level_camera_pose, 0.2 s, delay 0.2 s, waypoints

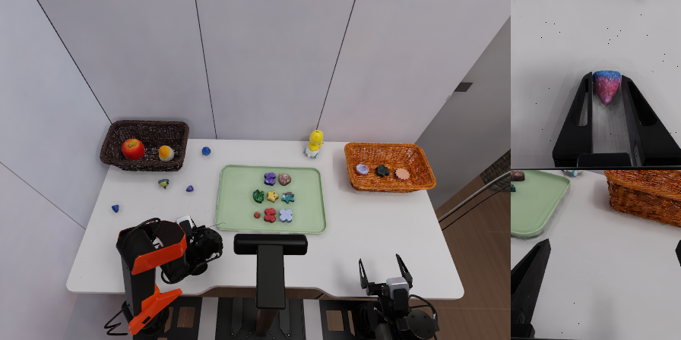R 353 775 232, -5 6 100, 98 -19 6, 94. L -214 883 387, -34 41 85, 93 -1 37, 21. Camera 900, 1 83 56, 100 -2 0
R588694308495506600598481506094 L446721347466541585593499537021

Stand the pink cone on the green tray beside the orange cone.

L447718347467543584592496538000
